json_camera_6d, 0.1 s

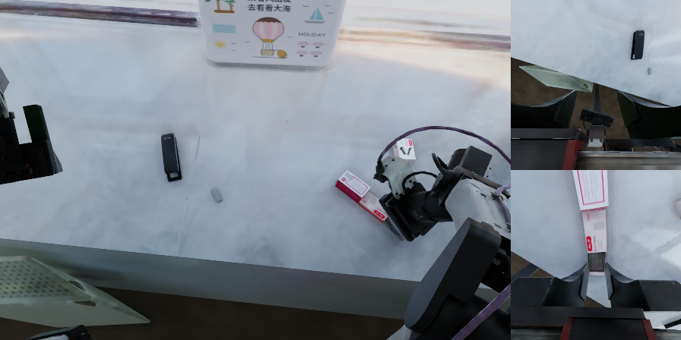R 312 114 778, -23 16 96, 77 -57 28, 33. L -361 -1 571, -11 -8 99, 98 -18 10, 86. Camera 770, 0 -47 -88
{"right": {"position": [0.312, 0.114, 0.778], "rotation": [-0.593, -0.805, -0.013, 0.771, -0.573, 0.279], "gripper": 0.033}, "left": {"position": [-0.361, -0.001, 0.571], "rotation": [-0.166, -0.981, -0.103, 0.980, -0.176, 0.097], "gripper": 0.086}}

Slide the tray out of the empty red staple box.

{"right": {"position": [0.309, 0.115, 0.785], "rotation": [-0.596, -0.803, -0.013, 0.759, -0.569, 0.316], "gripper": 0.031}, "left": {"position": [-0.361, -0.001, 0.571], "rotation": [-0.166, -0.981, -0.103, 0.980, -0.176, 0.097], "gripper": 0.087}}
